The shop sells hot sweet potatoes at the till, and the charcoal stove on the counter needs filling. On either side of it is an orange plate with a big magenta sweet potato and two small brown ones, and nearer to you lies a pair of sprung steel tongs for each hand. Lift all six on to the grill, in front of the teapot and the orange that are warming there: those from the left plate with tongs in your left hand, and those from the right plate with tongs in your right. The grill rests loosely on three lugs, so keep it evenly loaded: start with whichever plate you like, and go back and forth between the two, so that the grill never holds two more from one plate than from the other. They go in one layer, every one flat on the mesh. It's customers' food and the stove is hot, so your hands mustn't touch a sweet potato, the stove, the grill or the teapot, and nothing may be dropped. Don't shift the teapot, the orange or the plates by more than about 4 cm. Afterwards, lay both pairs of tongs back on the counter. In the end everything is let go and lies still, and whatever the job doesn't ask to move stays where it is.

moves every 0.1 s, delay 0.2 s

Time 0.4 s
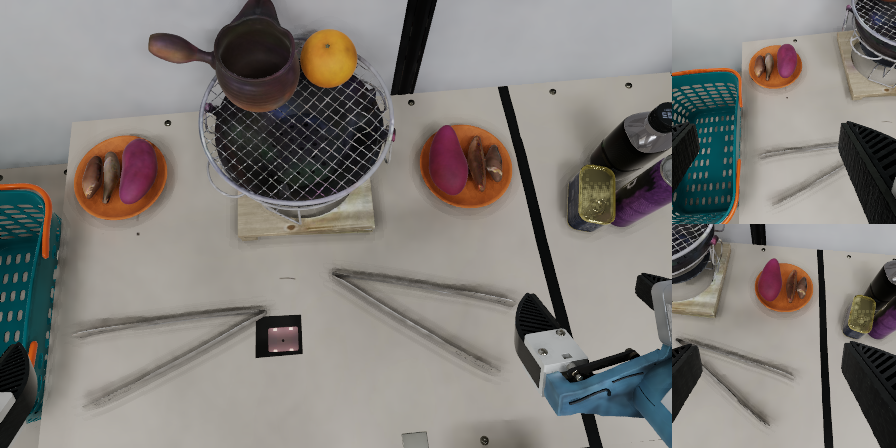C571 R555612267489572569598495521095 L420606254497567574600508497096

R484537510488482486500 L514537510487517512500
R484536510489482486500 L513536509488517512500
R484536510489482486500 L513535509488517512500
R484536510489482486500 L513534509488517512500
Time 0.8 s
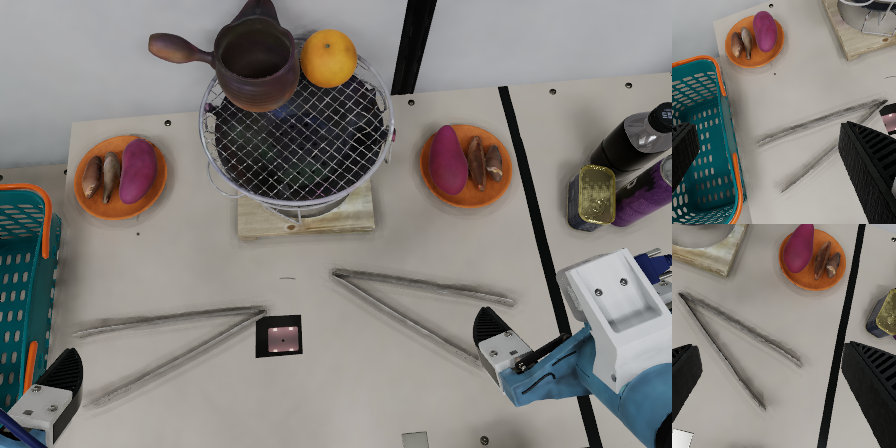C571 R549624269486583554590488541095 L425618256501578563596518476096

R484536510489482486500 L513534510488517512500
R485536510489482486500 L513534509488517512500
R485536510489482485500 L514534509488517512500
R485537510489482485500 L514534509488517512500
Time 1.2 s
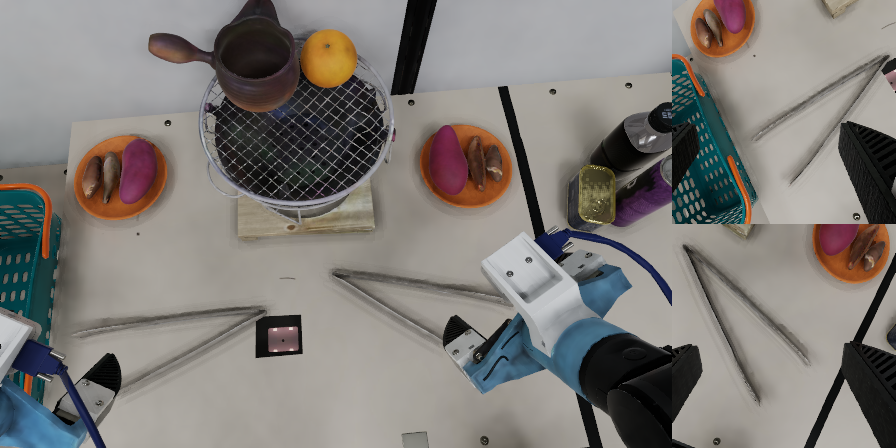C571 R543636271489591539578483560095 L429629259501586551586525456096

R486537509489482485500 L513534508488517512500
R487538509489482486500 L513534508488517513500
R489539508489483486500 L512533507488517513500
R490539508489483486500 L511533507488517513500
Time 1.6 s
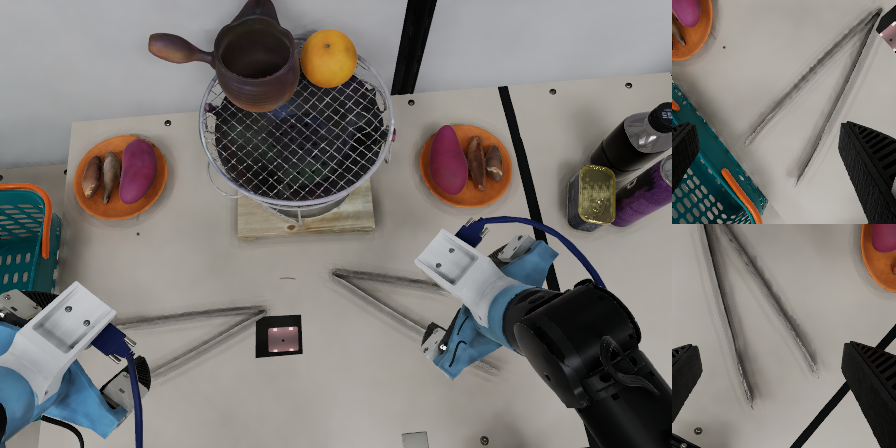C571 R538649273498597524562483577095 L434641261497593538572528437096

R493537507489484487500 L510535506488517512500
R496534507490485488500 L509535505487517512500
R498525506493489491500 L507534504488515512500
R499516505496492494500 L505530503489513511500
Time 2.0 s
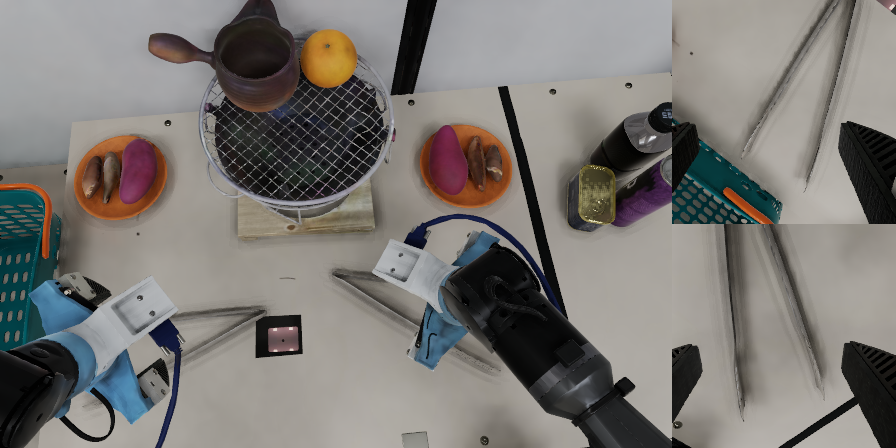C571 R535662273509599509546487588095 L437652263490596525556526421096

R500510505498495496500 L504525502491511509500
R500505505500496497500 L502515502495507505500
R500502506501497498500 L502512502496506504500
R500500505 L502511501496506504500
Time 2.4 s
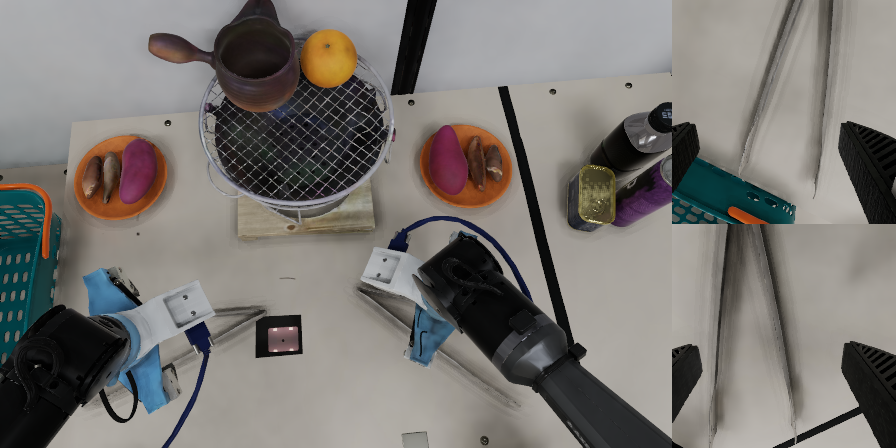C571 R535667273514599505540490591095 L438660263483597516544522413096

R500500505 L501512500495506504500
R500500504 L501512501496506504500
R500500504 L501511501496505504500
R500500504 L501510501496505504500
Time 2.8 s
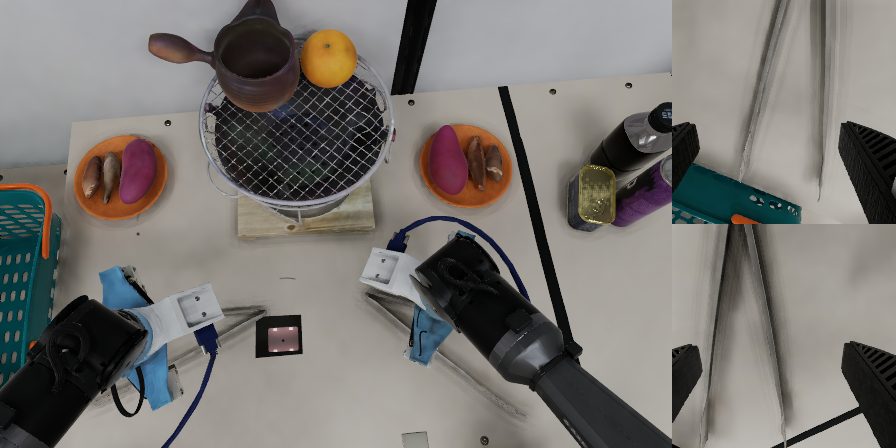C571 R535667274514599506539489591095 L438664263480597512538519409096

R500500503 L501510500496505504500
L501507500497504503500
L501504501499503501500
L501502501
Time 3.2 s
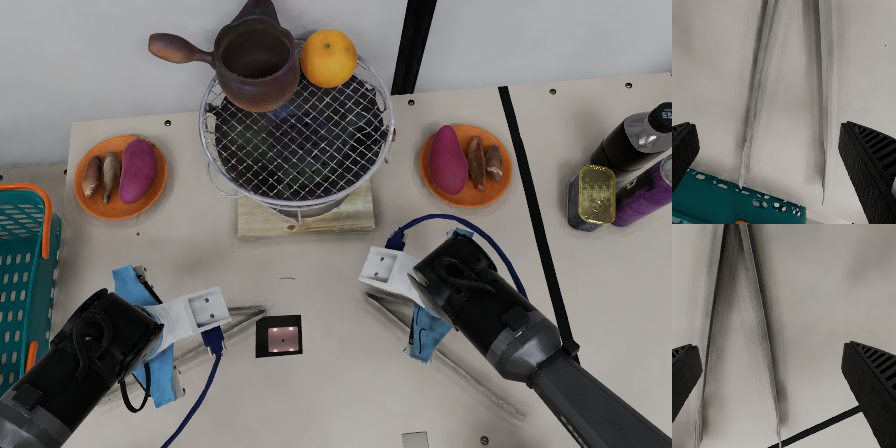C571 R535667275515599507538488592095 L438667263477597510534517408096

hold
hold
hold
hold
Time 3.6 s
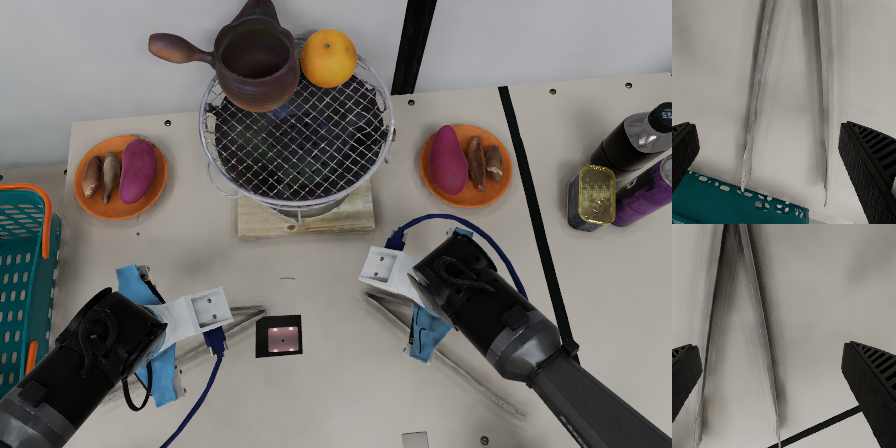C571 R535667275515599507538488592095 L439667264477597510533517407096

R505501492499502500500
R510501485499504500500
R509501486499504500500
R510500484499505501500
R510499484500506501500
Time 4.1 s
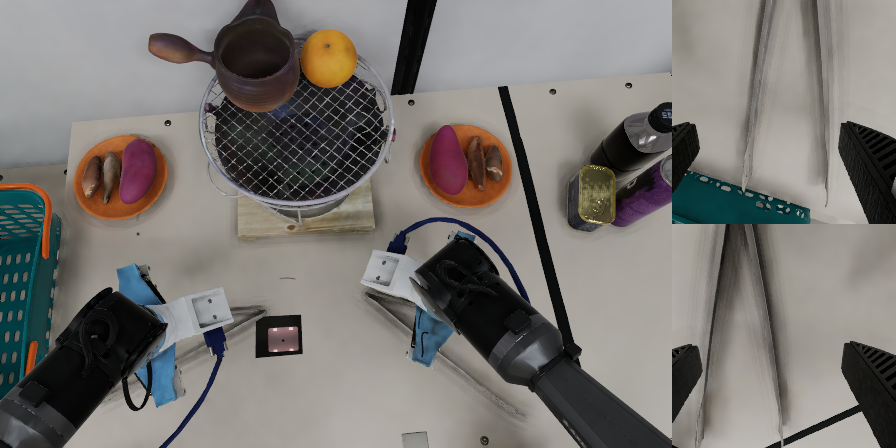C571 R537668272515599506539489592095 L439667264477597510533517407096

R510499483500506501500
R509500485500506501500
R508500487499505501500
R506500490499504501500
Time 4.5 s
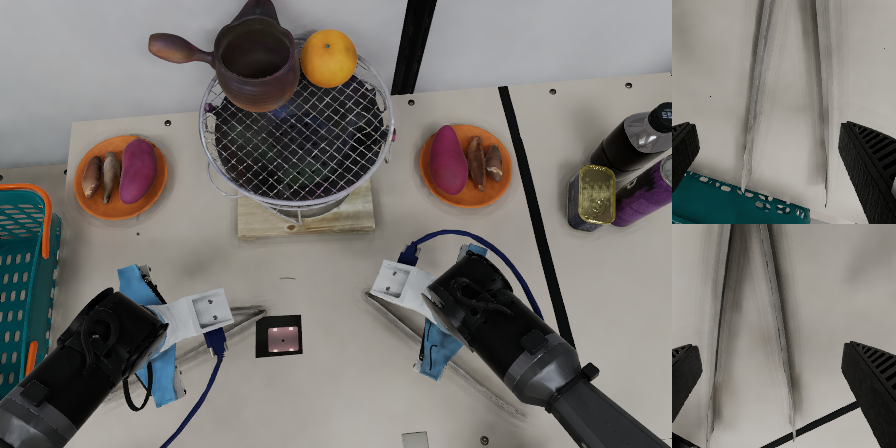C571 R539667269515599505542488590095 L439667264477597510533517407096

R506500490499504501500
R506500489500505501500
R507500488500505502500
R506500488499505502500
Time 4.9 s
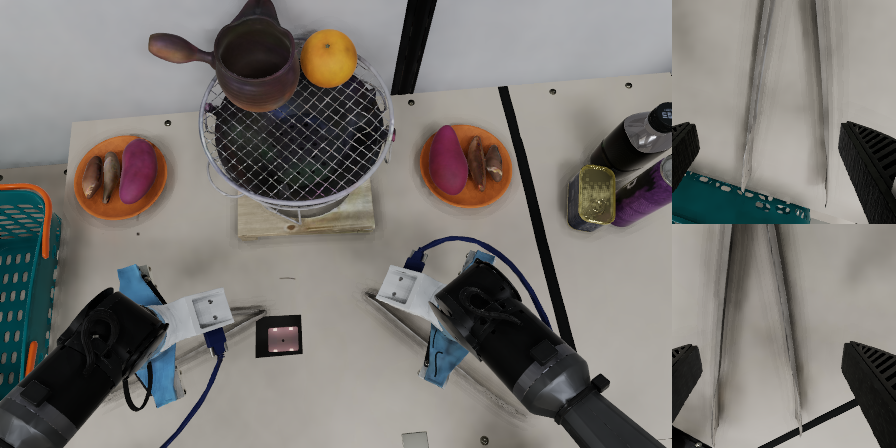C571 R541667267515599505543489589095 L439667264477597510533517407096

R504500491499504501500
R502500494499503501500
R502500494
R502500494
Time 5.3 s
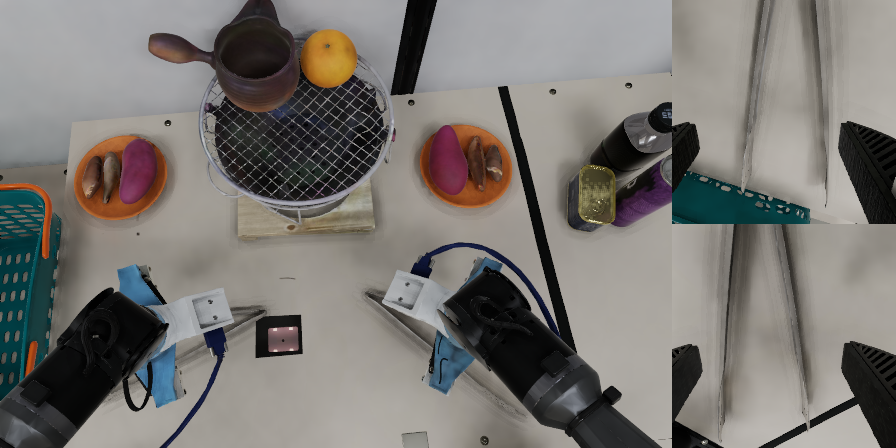C571 R542667265515599505545489588095 L439667264477597510533517407096

R502500495
R502500496
R501500497
hold
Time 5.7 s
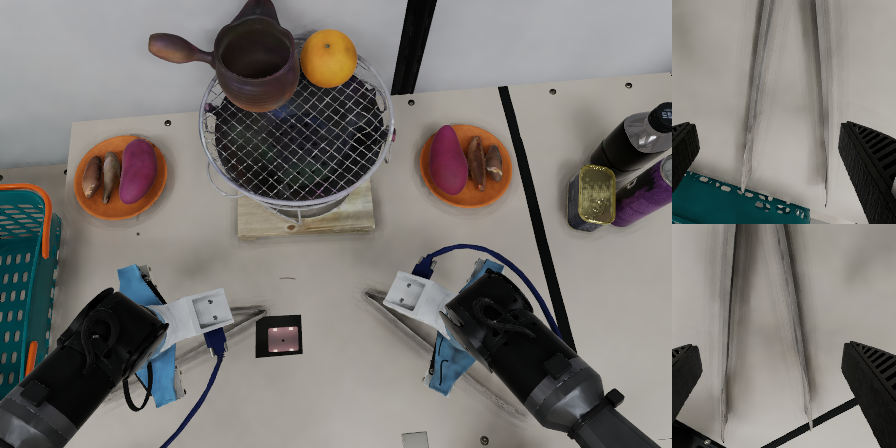C571 R542667265514599504546489588095 L439667264477597510533517407096

hold
hold
hold
R502506498498500499500 L500506498497500501500
